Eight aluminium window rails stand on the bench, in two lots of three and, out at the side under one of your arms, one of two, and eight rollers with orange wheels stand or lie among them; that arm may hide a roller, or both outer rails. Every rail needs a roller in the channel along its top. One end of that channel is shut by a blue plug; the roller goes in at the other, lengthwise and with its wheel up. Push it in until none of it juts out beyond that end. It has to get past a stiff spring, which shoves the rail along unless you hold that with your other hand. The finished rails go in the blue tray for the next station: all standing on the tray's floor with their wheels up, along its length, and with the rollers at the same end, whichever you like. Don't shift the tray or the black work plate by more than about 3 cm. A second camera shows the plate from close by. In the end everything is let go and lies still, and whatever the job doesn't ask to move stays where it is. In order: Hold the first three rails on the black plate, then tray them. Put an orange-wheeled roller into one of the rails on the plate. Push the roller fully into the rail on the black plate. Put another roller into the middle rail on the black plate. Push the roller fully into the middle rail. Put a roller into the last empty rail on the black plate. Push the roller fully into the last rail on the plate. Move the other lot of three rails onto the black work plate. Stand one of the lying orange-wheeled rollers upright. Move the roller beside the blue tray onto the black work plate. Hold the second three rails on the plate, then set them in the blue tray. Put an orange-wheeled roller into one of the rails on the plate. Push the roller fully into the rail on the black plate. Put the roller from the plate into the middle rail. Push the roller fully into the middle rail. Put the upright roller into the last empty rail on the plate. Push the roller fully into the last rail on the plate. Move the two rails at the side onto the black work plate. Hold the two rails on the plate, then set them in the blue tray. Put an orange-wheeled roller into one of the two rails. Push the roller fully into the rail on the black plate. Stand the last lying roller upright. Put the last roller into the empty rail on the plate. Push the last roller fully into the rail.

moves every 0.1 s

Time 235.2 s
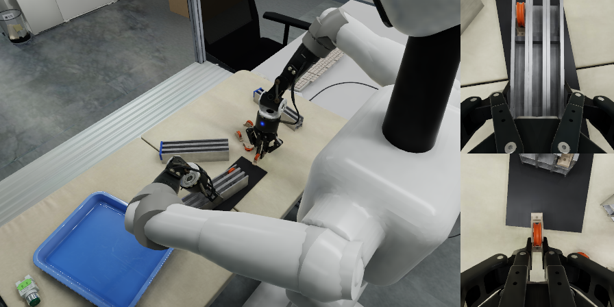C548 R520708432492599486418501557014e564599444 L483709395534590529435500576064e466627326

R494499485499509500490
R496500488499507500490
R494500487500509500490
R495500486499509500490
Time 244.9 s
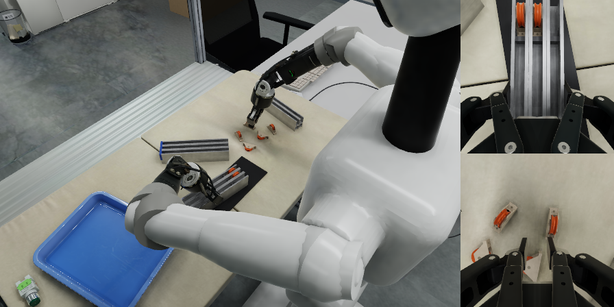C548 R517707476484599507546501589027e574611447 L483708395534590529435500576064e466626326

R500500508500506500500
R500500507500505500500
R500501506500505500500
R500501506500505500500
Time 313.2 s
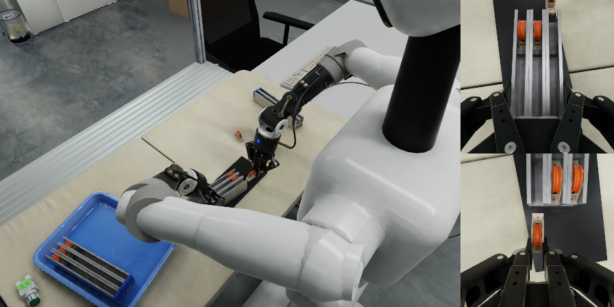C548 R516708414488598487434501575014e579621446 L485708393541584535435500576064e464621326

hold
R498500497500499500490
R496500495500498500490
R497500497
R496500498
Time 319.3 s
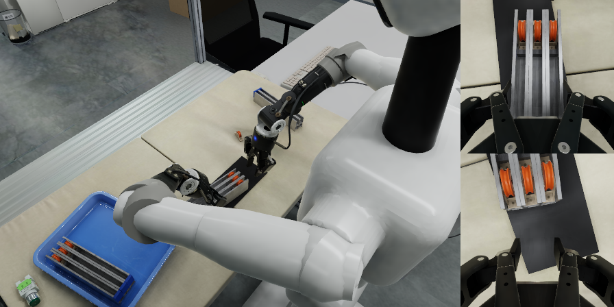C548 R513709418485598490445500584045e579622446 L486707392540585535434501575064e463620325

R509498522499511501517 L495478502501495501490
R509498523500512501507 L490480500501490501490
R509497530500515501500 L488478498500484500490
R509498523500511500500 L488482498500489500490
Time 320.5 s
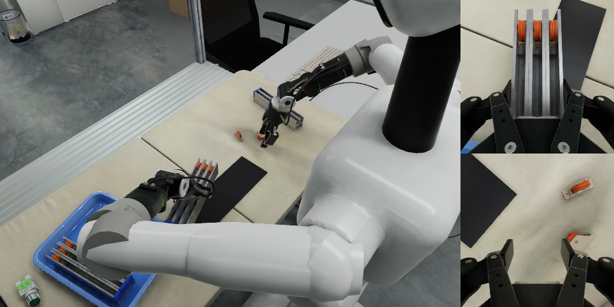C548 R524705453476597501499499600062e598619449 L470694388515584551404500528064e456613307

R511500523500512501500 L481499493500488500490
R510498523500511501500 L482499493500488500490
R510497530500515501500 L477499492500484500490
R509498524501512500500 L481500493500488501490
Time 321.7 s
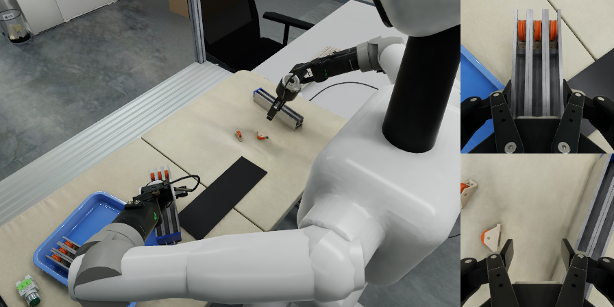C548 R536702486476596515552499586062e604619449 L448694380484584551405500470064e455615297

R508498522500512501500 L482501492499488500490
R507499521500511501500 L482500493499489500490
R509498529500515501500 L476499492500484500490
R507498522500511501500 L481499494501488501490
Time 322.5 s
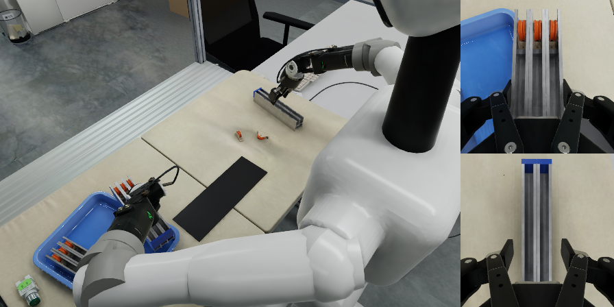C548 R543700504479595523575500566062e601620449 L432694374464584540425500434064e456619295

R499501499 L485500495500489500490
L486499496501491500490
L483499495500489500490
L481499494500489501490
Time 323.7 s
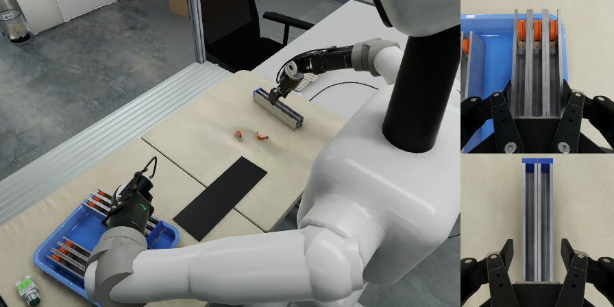C548 R543701504479595523575501566062e600620449 L418696369453585525454500411064e457623300

L496500499
L498499500
L498498500
L498498500
L498498500
L498498500
L498499500
L498499500
L498499500
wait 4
R500507499 L499509499
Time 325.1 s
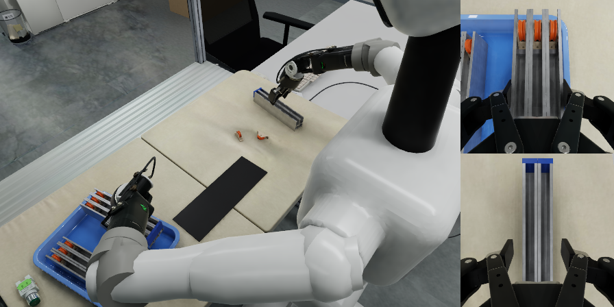C548 R543701504479595523575501566062e600621449 L417696369452584524455500411064e458624300

R501514498 L499519498
R500517499 L502527497
R499518501 L503529499
R498514501 L503524499
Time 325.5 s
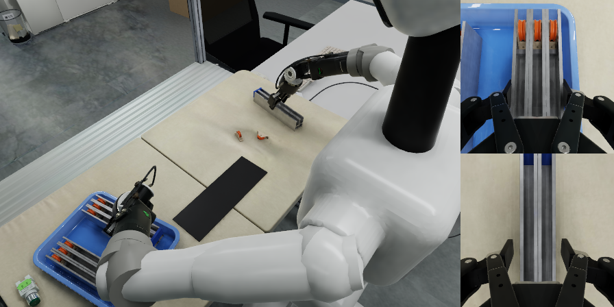C548 R543707504479595523576501566062e597624448 L417704369451584524455500411064e459628302

R499510500 L504518499
R500505500500500500460 L503510500
R500502500500500500460 L502505500
R500500500500500500460 L501502500
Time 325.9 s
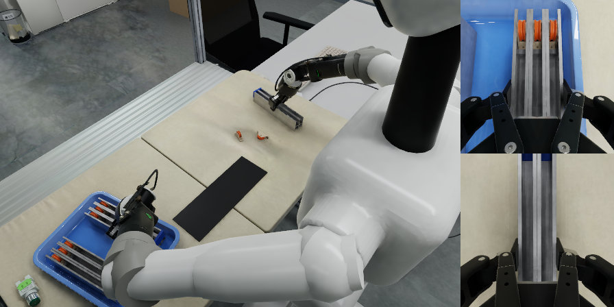C548 R543709504479595523576501566043e596626447 L417708369452584524455500411064e461630303

R500500500500500500463 L501502499
R500500500500500500463 L501502499
R500500500500500500463 L501502499
R500485500500496500490 L501502499
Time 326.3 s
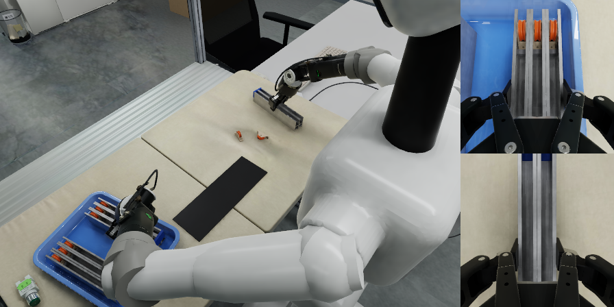C548 R543709504479595522575501566043e596625447 L417708369452584524455500411064e461631303

R500470500500493500490 L501501499
R500473505502496501490 L501501500
R493482492502494501490
R485486477501489500490
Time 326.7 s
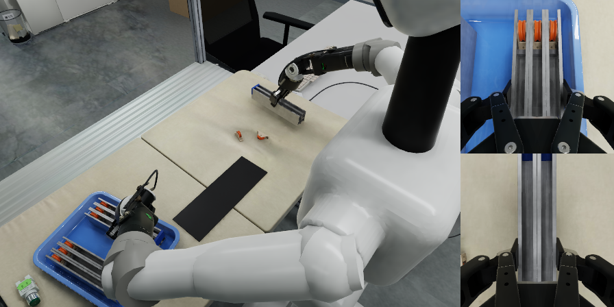C548 R541701500477595520568501574043e601620449 L417708369452584524455500411064e461631303

R484485475500488500490
R485490476501489500490
R483494473501489501490
R481497470500488501490
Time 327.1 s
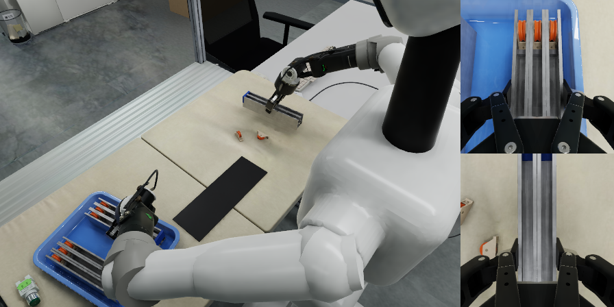C548 R534698489474595516556502583043e603618450 L417708369452584524455500411064e461631303

R488497483501492501490
R488497482501493500490 Le498495503
R484497475501490500490 Le498495503
R480497469500488501490e497506499
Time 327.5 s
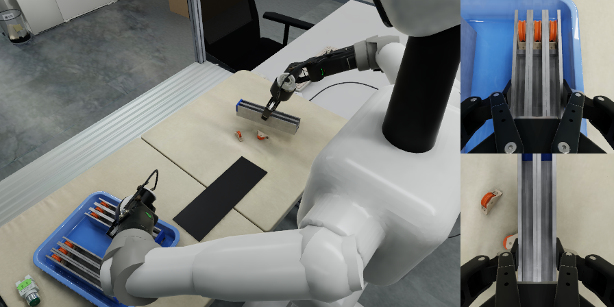C548 R528698478472595512543501590043e602618450 L417709369452584524455500411064e460629304

R486497480501492501490e498506499
R487499478500492501490
R484499473500490500490
R480498468500488501490
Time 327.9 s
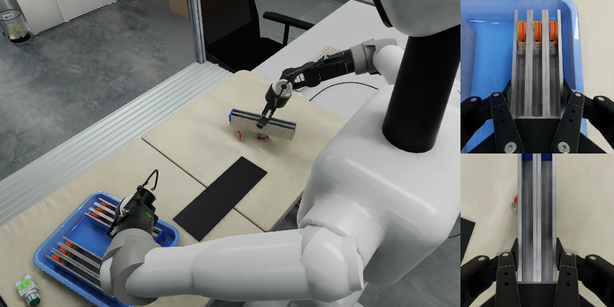C548 R523698468471595508532501595043e601620449 L417709369452584524455500411064e460629304

R486497480501492501490
R487498480501492501490
R483497474501490501490
R479497468500488501490
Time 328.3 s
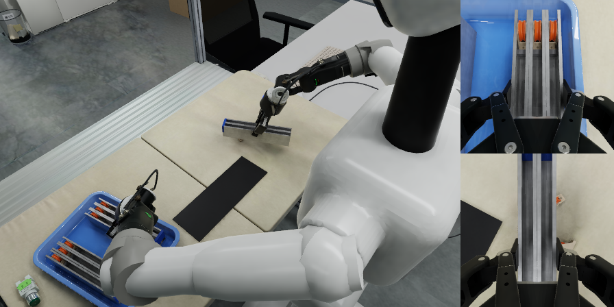C548 R516698456470595504517501598043e597621449 L417709369452584524455500411064e460629304

R485497480500492501490
R486497480500492501490
R483497474501490500490
R479497467501488501490
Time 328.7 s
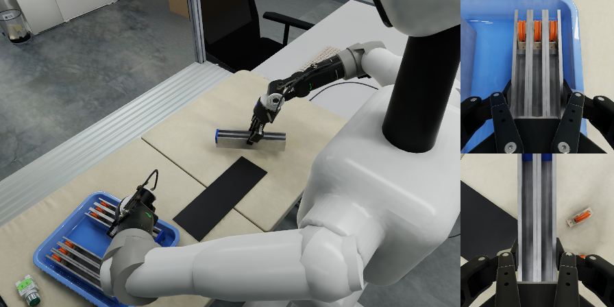C548 R511698447470595500506502600043e592622448 L417709369452584524455500411064e460629304

R485497479500492501490 Le498495503
R487497479500492501490 Le498494503
R484498474501490501490
R480497467500488501490
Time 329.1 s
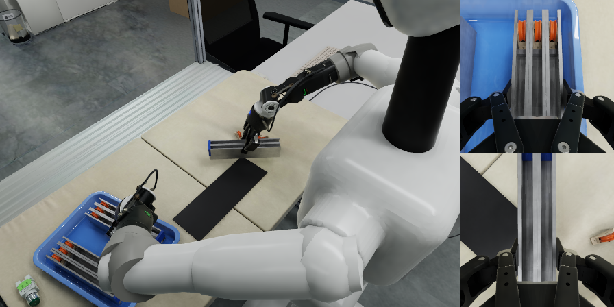C548 R506698437470595497493501600043e586623447 L417709369452584524455500411064e460628304

R486497479500492501490
R485497479501492501490e487507495
R483498473501489501490e483508493
R480498466499488501490
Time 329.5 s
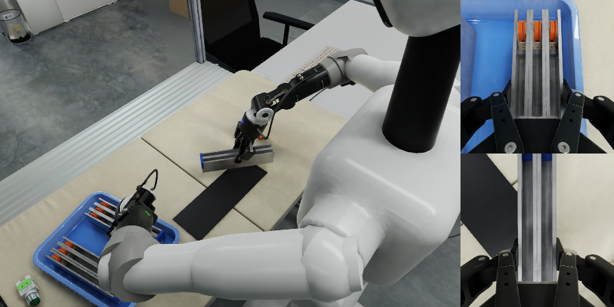C548 R499698424471595491477502597043e579626444 L417709369452584524455500411064e460628304

R487499480500493500490
R486497480501493501490
R483498474501490501490
R480497468500488501490
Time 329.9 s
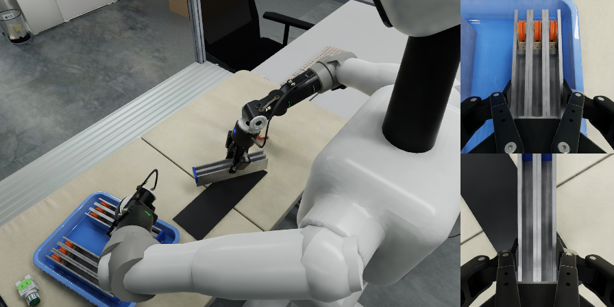C548 R493698413472595488465502594043e572627441 L417709369452584524455500411064e460628304

R486497480500492501490
R486497480501492501490
R483498475501490501490
R480497467500488501490
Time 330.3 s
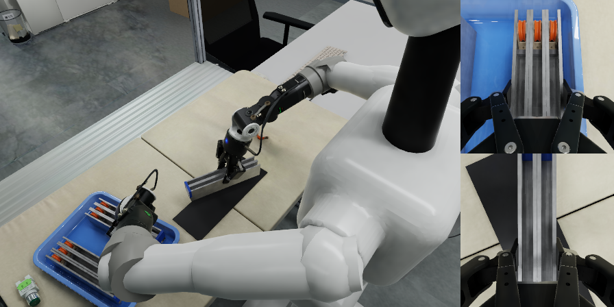C548 R487698402474595484453502588043e564627437 L417709369452584524455500411064e460628304

R486498480500492501490 Le499495503
R487501481501492501490 Le499495503
R486505480501491501490
R486504477500491501490
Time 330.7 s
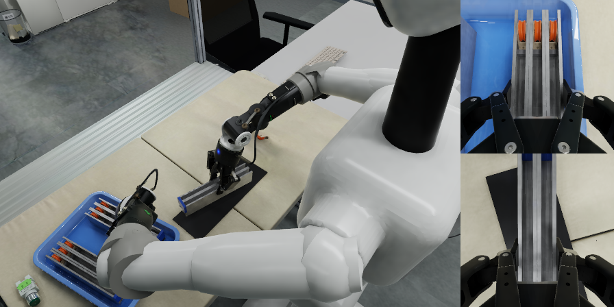C548 R483700393476595481442502581043e557628432 L417709369452584524455500411064e459627305

R490502487500495501490
R494506494500496501490
R497510499501496501490
R499511499501496500490
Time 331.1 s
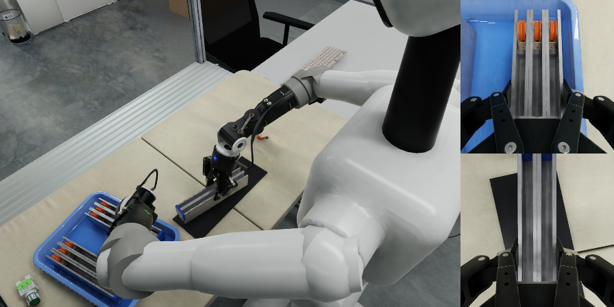C548 R481703390477595480437501578043e554630429 L417709369452584524455500411064e459627305

R499509499500497500490
R498507499500497501490e501507496
R499505499
R499505499
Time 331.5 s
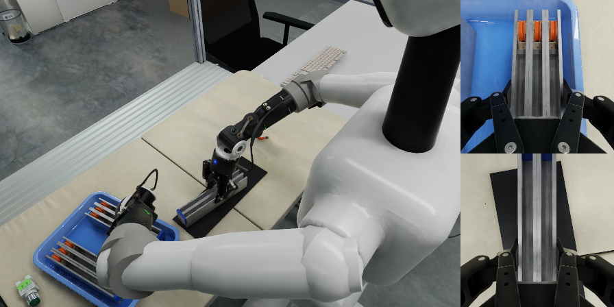C548 R481706390478595479434501575043e554632427 L417709369452584524455500411064e459627305

R499506500
R499506500
R499503499 Le499496503
Le499496503
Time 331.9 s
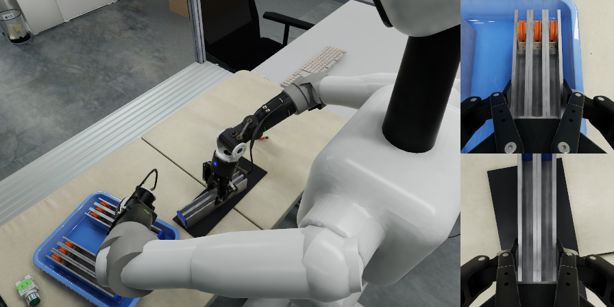C548 R481708390478595479434501575043e554633426 L417709369452584524455500411064e459626305

hold
hold
hold
R499499500500500500515 L500500500499500500514
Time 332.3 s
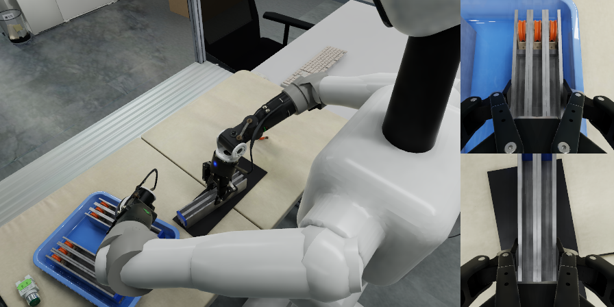C548 R481708390477595479434501575043e554633426 L417709369452584524455500411064e459625306

R500499500500500500515 L500500500500500500507
R500499500500500500513
hold
hold
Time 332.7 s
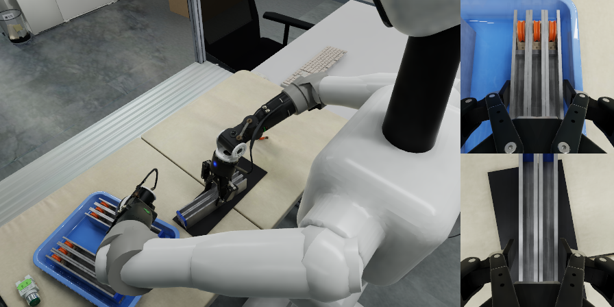C548 R481708389477595479434501575057e554632427 L417708369452584524455500411071e459625306

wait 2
R500485501 L501485499
R500470501 L500469499
R501473511500508500471 L502463503501495495491
R504484519500516499471 L509468505501490490491
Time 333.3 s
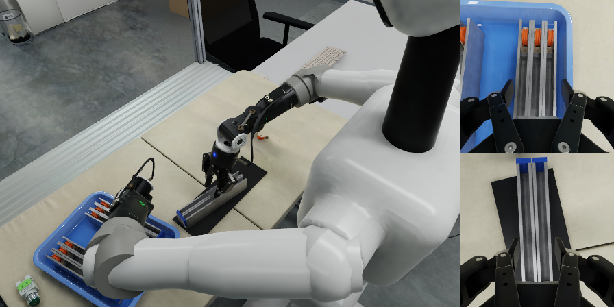C548 R481700391477595480438501578047e555629430 L419700368455586523458501409068e457620303

R508495525500519498482 L520482509502488488495
R510501526499519498500 L528494511502488487500
R512505528499518498500 L533502512502489485500
R511505528499518498500 L534503513502488485500
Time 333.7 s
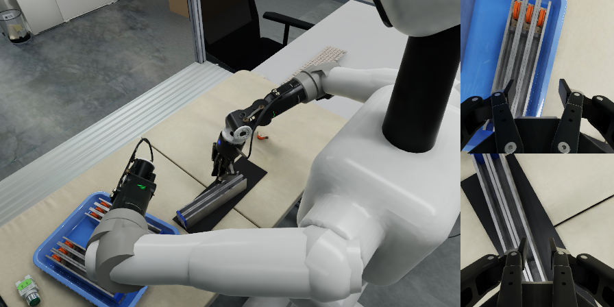C548 R484698404474596487465503594029e562630434 L431695373472594518479512403063e457619306

R511505528500519498500 L533503512501487486500e502494517
R511504527500519498500 L532502512501488486500
R512504527499518498500 L529498513501489487500
R511505527499518498500 L530500512501488487500
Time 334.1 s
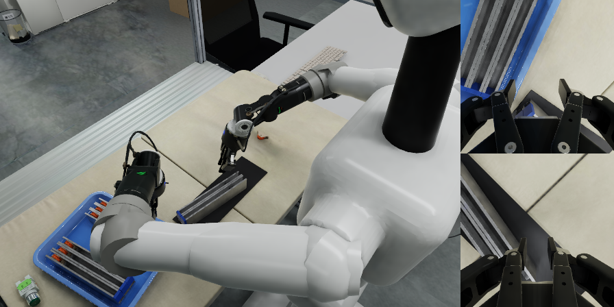C548 R488700416473596494492504600029e567631437 L445696378491598516502516401063e458618312

R511505528499519498500 L530500513502488487500
R511505528499519498500 L531501512502488486500
R512505529500519498500 L533503510501488486500
R511505528500519498500 L533503510501488486500e503501508
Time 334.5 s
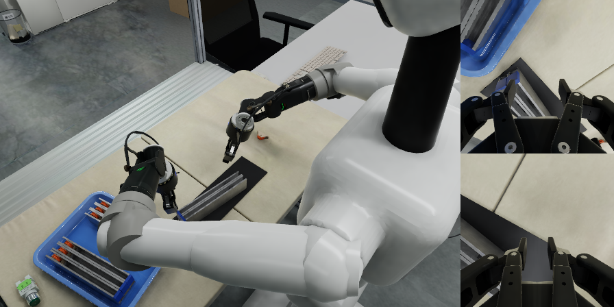C548 R492701429475597501520505598029e571632438 L459696383508598519524516404063e459620314

R511505528499519498500 L533503511501488485500e502499508
R511505529499519498500 L529500512501489487500
R511505529500519498500 L531501512502488486500
R511505528500519498500e505508498 L533504510501488485500
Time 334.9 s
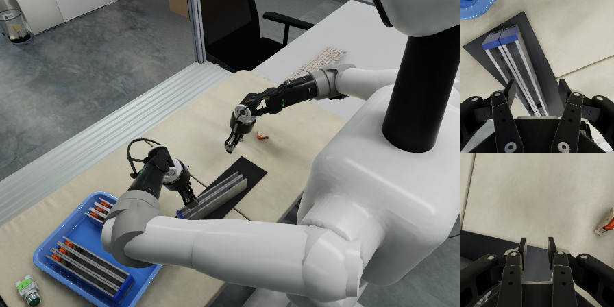C548 R497702441478597507547504588029e573633439 L471696388526594524544511411063e460621316

R511505528499519498500e504508497 L533504510501488486500e503504504
R512506527499519498500 L533503511501488486500e502503503
R511505526499518498500 L530502510501489487500
R510504526499518498500 L528504509501490487500
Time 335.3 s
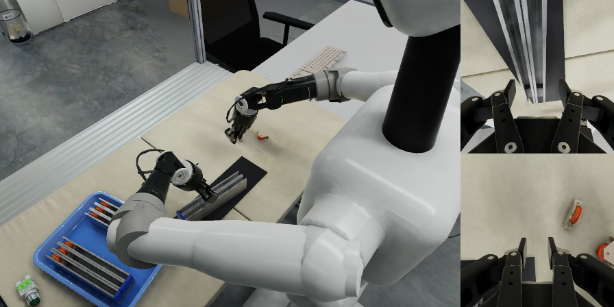C548 R502703453483598511569504572029e574635438 L483697393539586532561502421063e461624317

R506503515500511499500 L518504504501494492500
R504503512500509499500 L507502501
R506504514500510499500
R506503515500510499500
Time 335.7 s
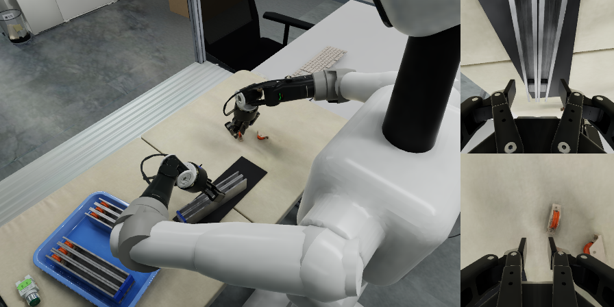C548 R504704459486598514578503562029e574635438 L487698394542584534564500423063e462626316

R504503510499507499500
R503504507499507499500
R502505506500507499500e496507494 Le499495503
R501505505500506499500e496508493 Le499494504
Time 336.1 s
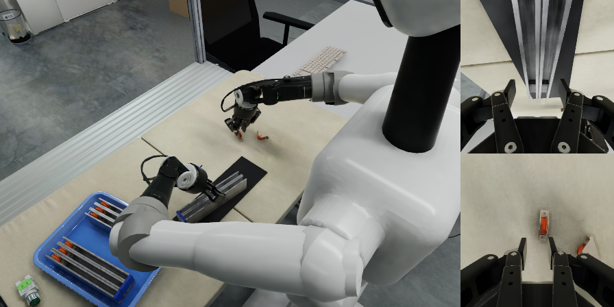C548 R506705464489598515585502552029e572636436 L487698393542584534564499423063e462626316

R503508502499505499500 L498498501
R503507504500505499500 L500499502
R503506505500506499500
R502504503500504500500
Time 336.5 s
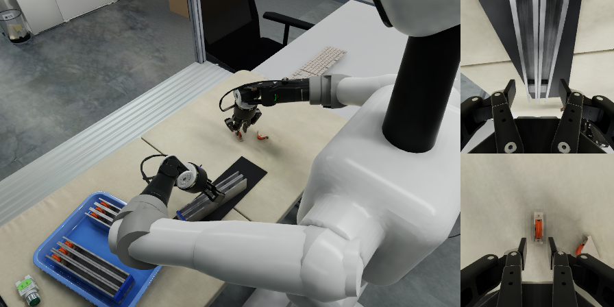C548 R507707465491598515589501546029e570638435 L487698394542584534564499423063e462625317

R501503501
R501503499
R501502499
R501502499
R501502499
R501502499
R501502499
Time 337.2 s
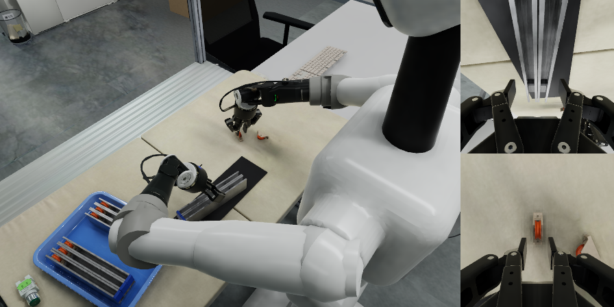C548 R507707465491598515589501545029e571638434 L487698394542584534564499423063e462625317

hold
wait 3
R501507500 L499509500
R501514499 L498519500
R501518498 L500522498
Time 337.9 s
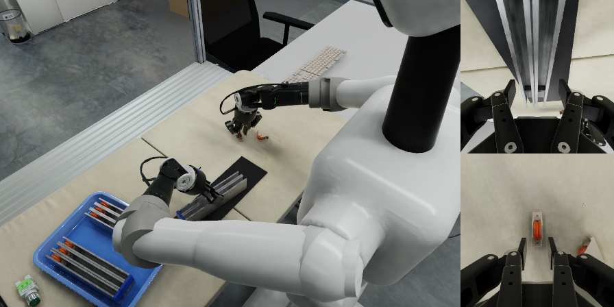C548 R507711465491598516589501545029e570639433 L485702394541584535564500423063e463627318

R500518498 L502518498
R501514499 L502509499499500500460
R501510499 L502504499499500500460
R500505500 L502501499500500499460
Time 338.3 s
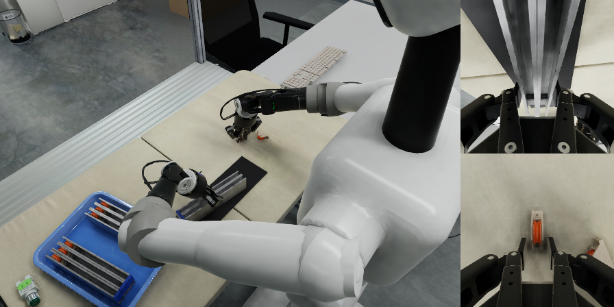C548 R507716465491598515589501545029e569641431 L486705394541584534564500423043e464629319

L501501499500500499463
R500500500500500500476 L501501500500500500463
R500499500500500500476 L501501500500500500463
R500499500500500500488
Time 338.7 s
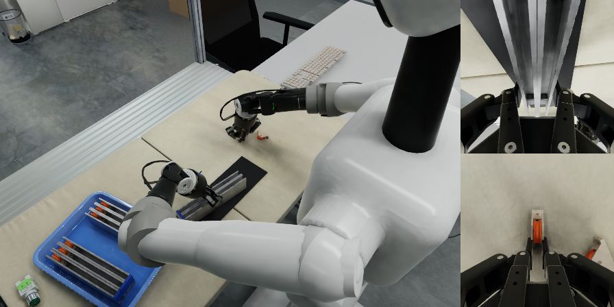C548 R507716465491598515589501545013e568642430 L486705394542584534564500423043e464629319

R500500500500500500493
R500500501500500500493
R500500501500500500493
R500490500500496500490
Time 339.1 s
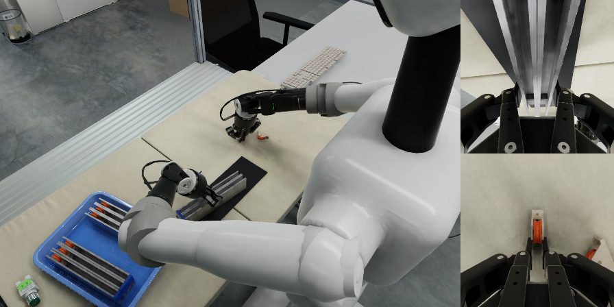C548 R507716464491599515589501546013e569641431 L486705394542584534564500423043e464629319

R500480499500492500490
R501480499501486500490
R503485496501483500490
R504491491501482500490e518500508
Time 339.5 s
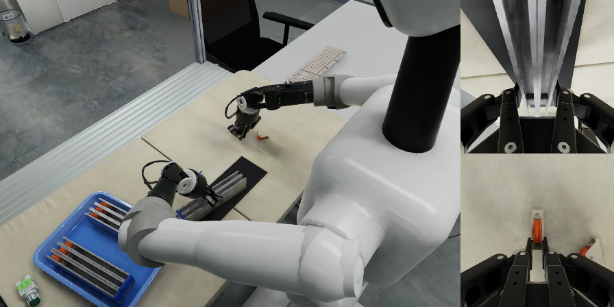C548 R507709462488598512577502563013e574639435 L486705394542584534564500423043e464629319

R505494489501481500490e517502505 Le499495503
R506500484500482500490 Le499494503
R507500486500482500490
R507500486500481499490
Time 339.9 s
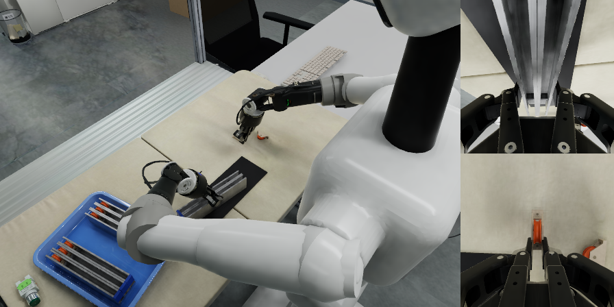C548 R508708455484598508557502582013e580639437 L486705394542584535564500423043e464628320

R507500487501482499490
R506500486501482500490
R506500485500482500490
R506500486500482499490
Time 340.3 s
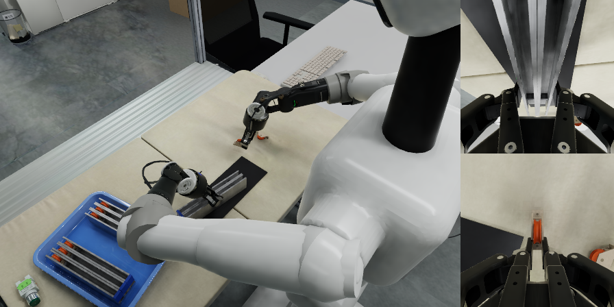C548 R509709448483598504533502594013e584638439 L486705394542584535564500423043e464628320

R506500486501481499490
R506499487501481500490
R505498487501482500490 L500501498
R505498487501482500490
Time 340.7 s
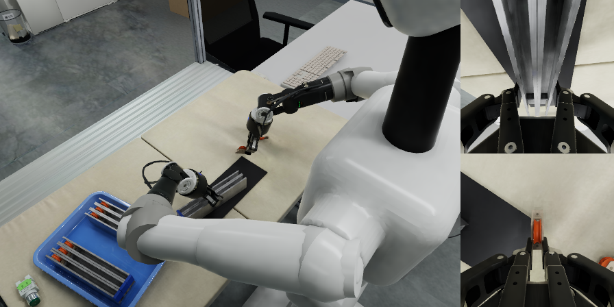C548 R511709440483598499505502600013e587636441 L486705394542584535564500423043e464627320

R504498486500482500490
R505499487501482500490 L499501498e499495503
R504499486501481501490 L499501498e499494503
R505499486500481500490 L499501498
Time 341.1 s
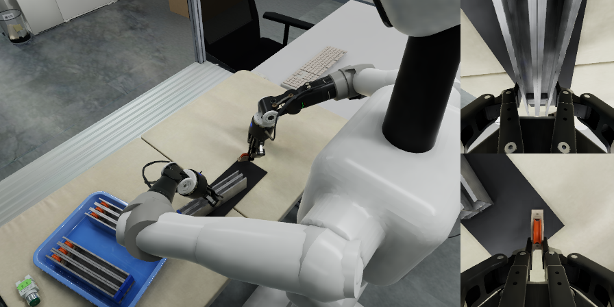C548 R512709434483598495481502598013e588635442 L486705394542584535564500423043e464626321

R505498487501482500490 L499501498
R504498487501482500490 L499501498
R504499486500482500490 L499501498
R502498493501490500490 L499501498
